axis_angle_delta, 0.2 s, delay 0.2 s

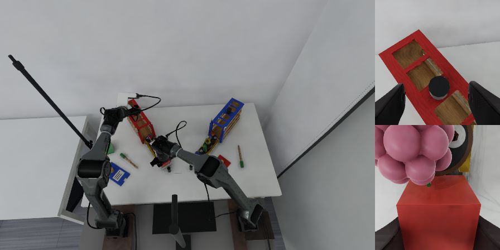R 286 85 42, 5 2 -100, 54 -84 1, 45. L 525 253 206, 71 -6 -70, -9 -100 0, 61. Camera -150 -37 1032, 56 -1 -83, -4 -100 -2

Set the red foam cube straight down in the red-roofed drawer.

right position: 0.2 0.3 -0.5; rotation: 0.89 -0.41 -0.20 0.2; gripper: 4.4
left position: 0.0 0.0 0.0; gripper: 6.0
